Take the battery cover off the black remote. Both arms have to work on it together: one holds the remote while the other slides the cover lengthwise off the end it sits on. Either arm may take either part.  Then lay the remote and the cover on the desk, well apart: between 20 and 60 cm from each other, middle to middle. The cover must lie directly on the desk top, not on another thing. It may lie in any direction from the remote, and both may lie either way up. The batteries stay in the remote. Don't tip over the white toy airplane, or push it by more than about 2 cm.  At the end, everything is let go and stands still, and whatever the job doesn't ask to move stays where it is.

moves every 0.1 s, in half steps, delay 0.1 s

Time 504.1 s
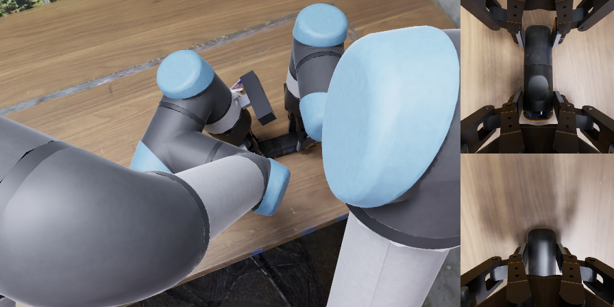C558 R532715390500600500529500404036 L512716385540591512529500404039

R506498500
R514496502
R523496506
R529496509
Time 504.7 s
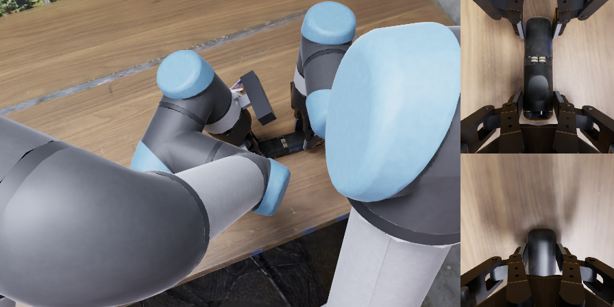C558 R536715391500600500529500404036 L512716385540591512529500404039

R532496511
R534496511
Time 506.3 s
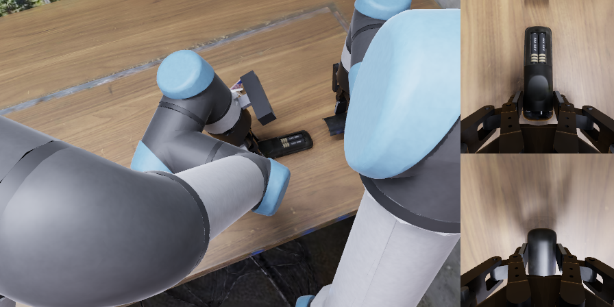C558 R554709397500600500529500404036 L512716385540591512529500404039

R503496503
R503496503
R503496503
R503496503
R501496503
hold
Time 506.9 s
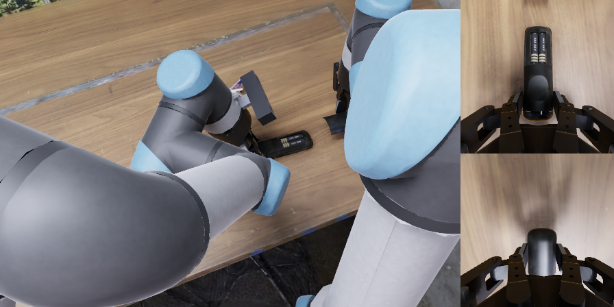C558 R554709397500600500529500404036 L512716385540591512529500404039

hold
hold
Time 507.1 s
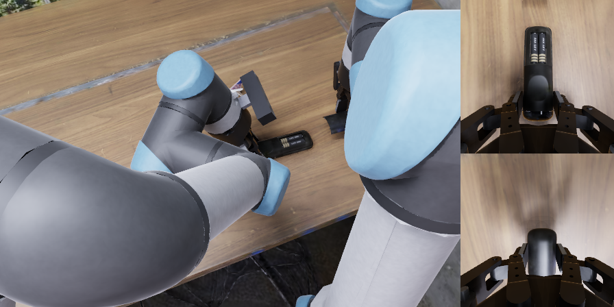C558 R554708397500600500529500404036 L512716385540591512529500404039

hold
R550514521
R650542551
R691556558
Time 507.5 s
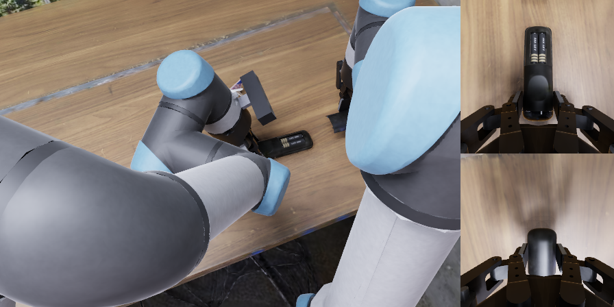C558 R560710399500600500529500404036 L512716385540591512529500404039

R630538534
R539514509
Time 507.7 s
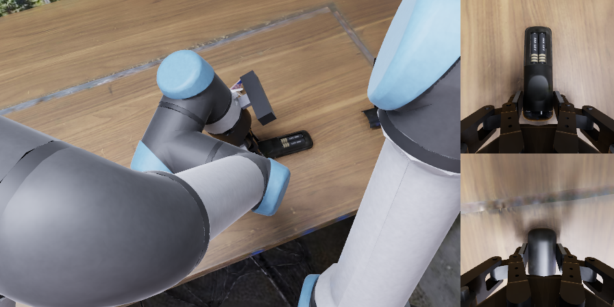C558 R577715405500600501529501404036 L512716385540591512529500404039

hold
hold
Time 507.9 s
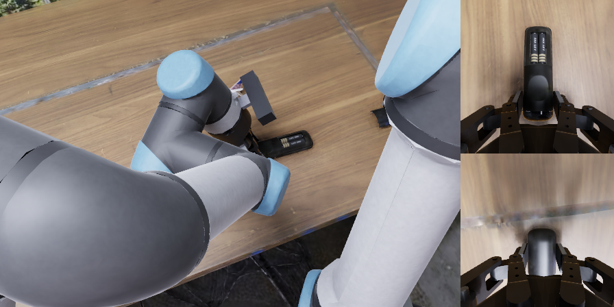C558 R580716405500600500529500404036 L512716385540591512529500404039

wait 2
R498508499
R498512499
R498510499500500500517 L500500500500500500514
R498506499500500500517 L500500500500500500514
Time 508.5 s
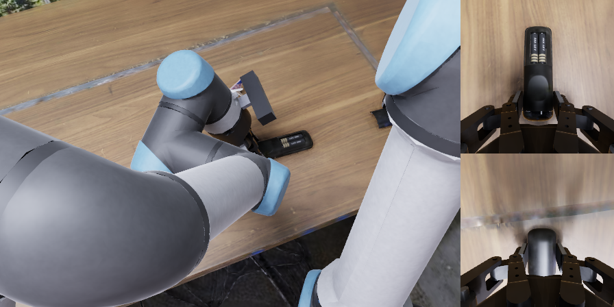C558 R580716405500600501529501404036 L512716385540591512529500404039

R499502497500500500517 L500500500500500500514
R499502497500500500511 L500500500500500500509
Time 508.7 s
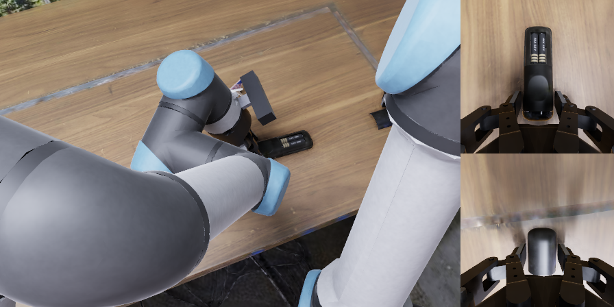C558 R580717405500600501529501404047 L512716385540591512529500404048

R499502497
hold
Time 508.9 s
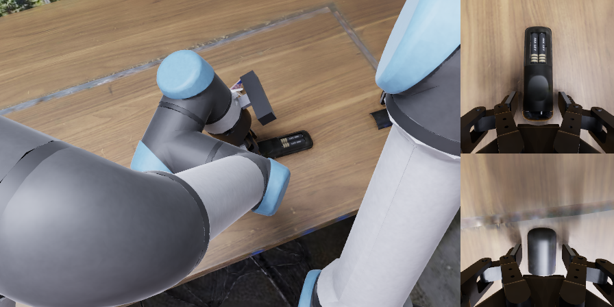C558 R580717405500600501529501404053 L512716385540591512529500404053

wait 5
R500476500500500500533 L490478497500500500532
R500450500500500500533 L481454494500500500532
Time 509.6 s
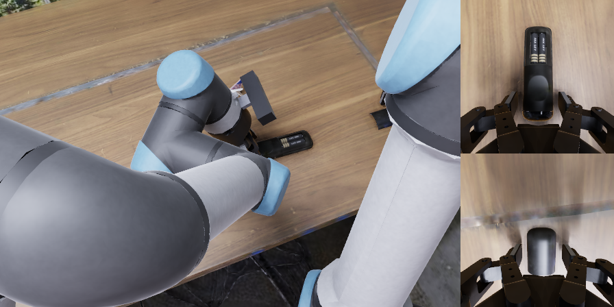C558 R580717405500600501529501404053 L512716385540591512529500404054

R500416500500500500531 L466422489500500500530
R502398501500500500518 L460408487500500500517
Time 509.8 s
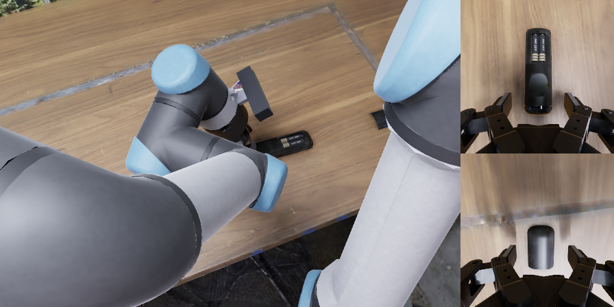C558 R580710405500600500529500404080 L509710384540591512529500404081

R501400503500500500505 L460412487
R501414503 L468426489
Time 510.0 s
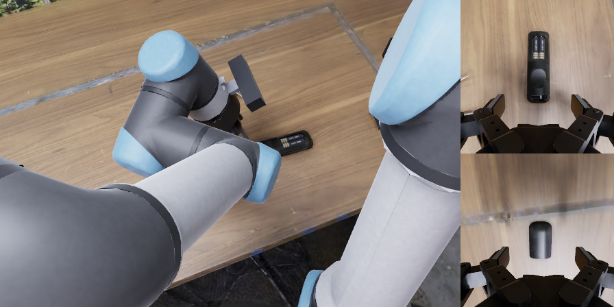C558 R580703405500600500529500404085 L506703383540591512529500404085

R501452503 L482458492
R501476503 L493480496
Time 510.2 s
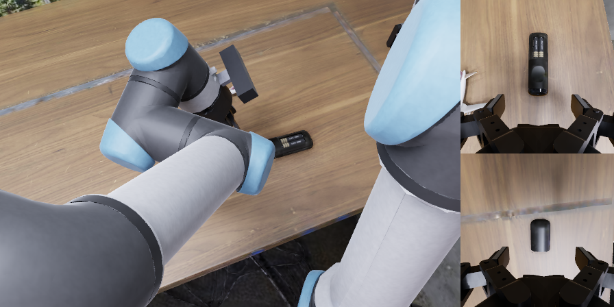C558 R580696405500600500529500404085 L503698382540591512529500404085

R501496503 L501496498
R501496503 L500496500
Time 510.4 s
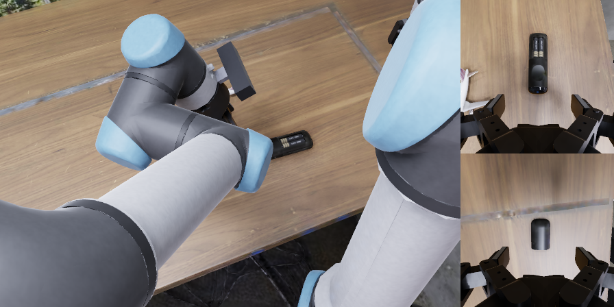C558 R580695405500600500529500404085 L503697382540591512529500404085

R501496503 L500496500
hold
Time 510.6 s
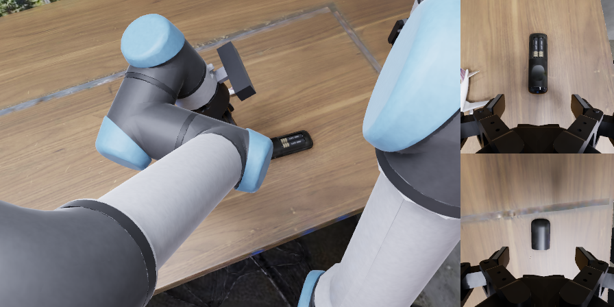C558 R580695405500600500529500404085 L503696382540591512529500404085

hold
hold
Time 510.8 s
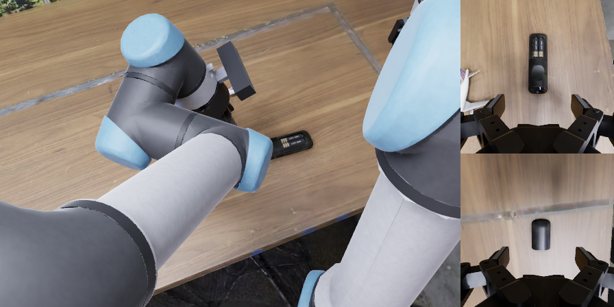C558 R580695405500600500529500404085 L503696382540591512529500404085

hold
hold
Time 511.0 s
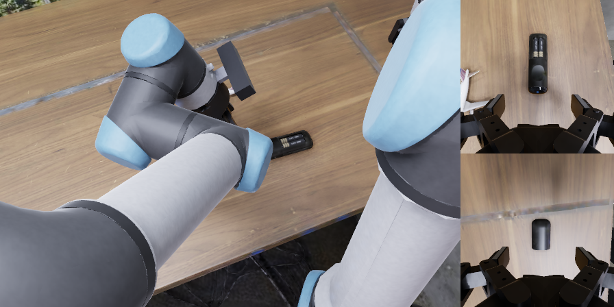C558 R580695405500600500529500404085 L503696382540591512529500404085

hold
hold
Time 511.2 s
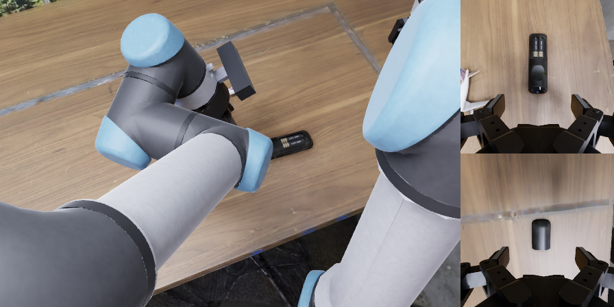C558 R580694405500600500529500404085 L503696382540591512529500404085

hold
hold
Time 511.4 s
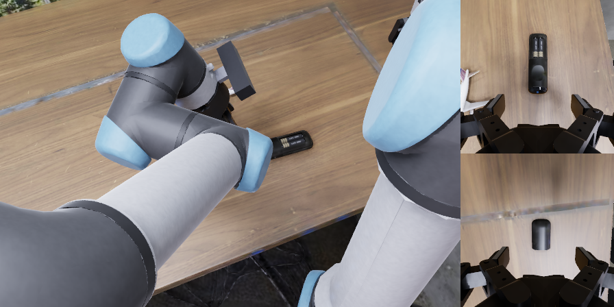C558 R580694405500600500529500404085 L503696382540591512529500404085

done
